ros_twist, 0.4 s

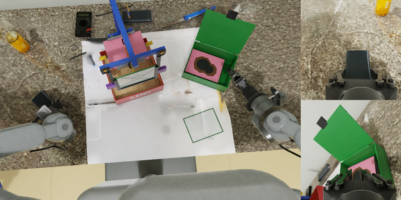R 453 -334 127, 82 25 -51, -28 -61 -74, 21. L 394 424 19, 49 48 -73, 69 -72 -1, 63. Camera 129 1 1044, 24 -2 -97, -7 -100 0

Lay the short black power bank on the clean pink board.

right_twist: {linear: {x: 0.000, y: 0.000, z: 0.000}, angular: {x: 0.00, y: 0.00, z: 0.00}}
right_gripper: {position: 0.022}
left_twist: {linear: {x: 0.002, y: -0.002, z: 0.043}, angular: {x: 0.00, y: -0.01, z: 0.00}}
left_gripper: {position: 0.022}
